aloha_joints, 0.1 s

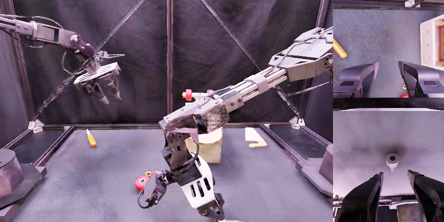R joints 13 37 -13 5 92 9, -102 -79 49, 2 -46 -89, 100 4 0, 36. L joints 45 -17 32 -2 46 -39, 245 202 196, 32 -38 -87, -15 -92 35, 35. Camera -467 43 409, 94 -4 -34, -4 -100 0
[0.785, -0.298, 0.550, -0.038, 0.803, -0.688, 0.62, 0.234, 0.642, -0.221, 0.079, 1.609, 0.158, 0.62]

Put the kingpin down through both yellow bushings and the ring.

[0.785, -0.298, 0.550, -0.038, 0.803, -0.688, 0.60, 0.244, 0.654, -0.237, 0.078, 1.598, 0.150, 0.63]
